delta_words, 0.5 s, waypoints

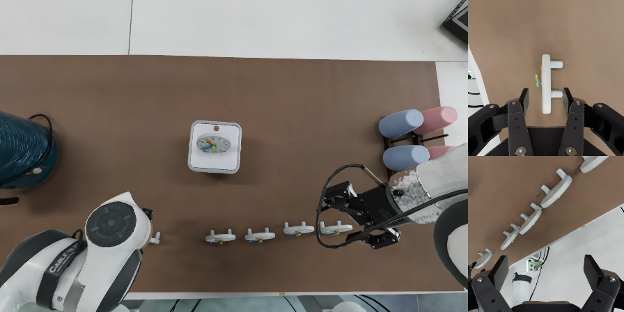R 233 523 -85, -39 84 -38, 69 0 -72, 87. L -257 678 -147, -22 94 -27, 23 31 92, 48. Camera 765, 1 99 14, 100 -1 0

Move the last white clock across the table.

R left 1 down 2 away 2 tipaway 0 open 1 L right 2 away 2 tipaway 0 close 1
